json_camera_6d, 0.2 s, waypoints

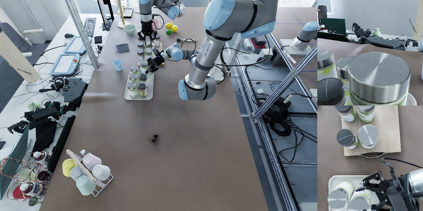R -75 -456 1186, 2 57 82, 100 2 -4, 36. L -113 -292 1323, -83 53 15, -38 -75 54, 66. Camera 1018, -1 -57 -82
{"right": {"position": [-0.075, -0.456, 1.186], "rotation": [0.039, -0.821, 0.570, 0.999, 0.021, -0.038], "gripper": 0.036}, "left": {"position": [-0.113, -0.292, 1.323], "rotation": [-0.399, -0.391, -0.829, -0.379, -0.753, 0.538], "gripper": 0.066}}

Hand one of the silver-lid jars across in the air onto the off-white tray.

{"right": {"position": [-0.068, -0.473, 1.186], "rotation": [-0.155, -0.810, 0.566, 0.988, -0.137, 0.075], "gripper": 0.036}, "left": {"position": [-0.112, -0.284, 1.338], "rotation": [-0.400, -0.392, -0.828, -0.379, -0.753, 0.539], "gripper": 0.026}}
